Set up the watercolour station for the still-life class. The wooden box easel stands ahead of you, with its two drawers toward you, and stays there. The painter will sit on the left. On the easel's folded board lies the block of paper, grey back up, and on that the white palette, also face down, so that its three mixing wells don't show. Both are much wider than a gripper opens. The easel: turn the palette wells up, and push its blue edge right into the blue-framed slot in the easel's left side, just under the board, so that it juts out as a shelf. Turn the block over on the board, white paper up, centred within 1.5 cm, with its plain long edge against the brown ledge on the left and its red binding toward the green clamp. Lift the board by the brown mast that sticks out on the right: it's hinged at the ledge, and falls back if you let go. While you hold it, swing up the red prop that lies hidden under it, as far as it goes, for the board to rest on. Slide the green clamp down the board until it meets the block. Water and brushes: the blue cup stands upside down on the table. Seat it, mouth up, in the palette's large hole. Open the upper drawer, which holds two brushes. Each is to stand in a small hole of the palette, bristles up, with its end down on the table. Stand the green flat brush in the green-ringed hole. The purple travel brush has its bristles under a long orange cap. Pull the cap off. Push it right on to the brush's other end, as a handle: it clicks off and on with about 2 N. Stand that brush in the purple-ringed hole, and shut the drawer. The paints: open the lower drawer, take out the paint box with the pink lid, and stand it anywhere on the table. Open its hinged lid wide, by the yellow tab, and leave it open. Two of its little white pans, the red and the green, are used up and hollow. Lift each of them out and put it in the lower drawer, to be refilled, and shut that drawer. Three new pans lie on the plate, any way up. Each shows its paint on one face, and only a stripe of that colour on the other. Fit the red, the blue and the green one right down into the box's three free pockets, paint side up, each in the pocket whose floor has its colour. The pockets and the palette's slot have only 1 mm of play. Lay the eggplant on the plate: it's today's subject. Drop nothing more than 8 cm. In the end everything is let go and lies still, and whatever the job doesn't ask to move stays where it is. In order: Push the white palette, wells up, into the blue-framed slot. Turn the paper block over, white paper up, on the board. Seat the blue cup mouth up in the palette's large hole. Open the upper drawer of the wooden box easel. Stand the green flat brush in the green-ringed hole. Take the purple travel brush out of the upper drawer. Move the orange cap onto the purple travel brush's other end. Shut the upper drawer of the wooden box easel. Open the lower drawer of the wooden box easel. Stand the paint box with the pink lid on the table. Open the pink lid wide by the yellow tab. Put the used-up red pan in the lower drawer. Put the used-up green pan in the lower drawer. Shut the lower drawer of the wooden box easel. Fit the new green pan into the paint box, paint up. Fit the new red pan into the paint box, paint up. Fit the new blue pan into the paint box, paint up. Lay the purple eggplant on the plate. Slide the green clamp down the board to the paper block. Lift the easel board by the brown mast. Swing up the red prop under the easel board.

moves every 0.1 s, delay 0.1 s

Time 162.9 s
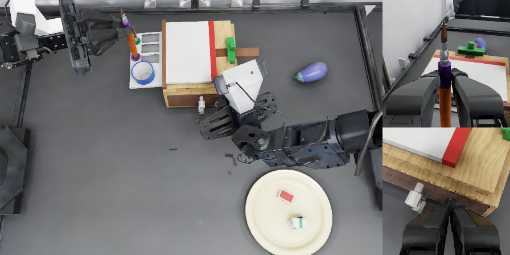C572 R509648309471567569592500538000 L466621335596506528528501404011

R502484485495491501514 L499503501
R504486496492485501506 L499502500
R504487505491481503500 L500502500
R505491512491480504500 L500502500
R504494516492480505506
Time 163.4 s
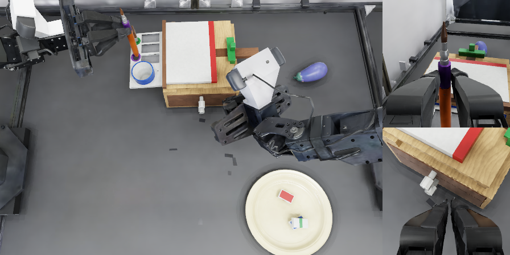C572 R511641307456571555582507557002 L466621336596505528528501404011

R504494516493479507506
R504494517495480508506
R504493517497480510500
R504495517499480511505
R504498517500480511500
